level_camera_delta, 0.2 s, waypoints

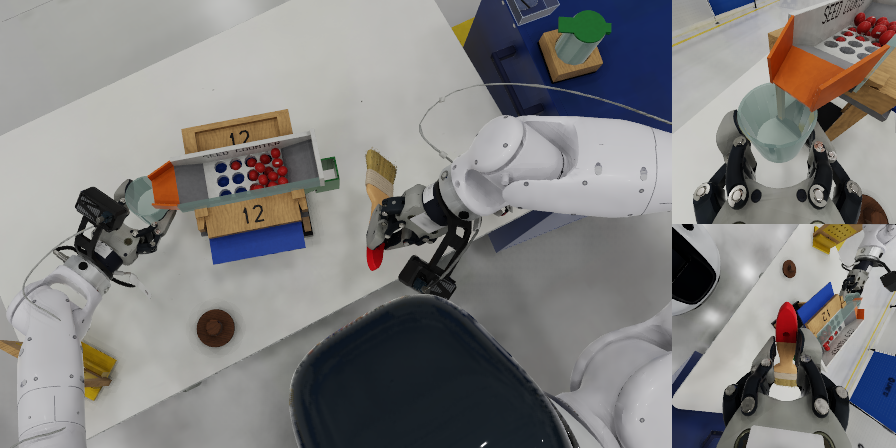R 62 973 183, -63 74 -23, -77 -54 35, 26. L -294 1113 271, 54 26 80, 83 -1 -56, 74. Camera 1299, 0 98 20, 100 0 0

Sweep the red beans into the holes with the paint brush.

R493469519490511504474 L499499500500500500460
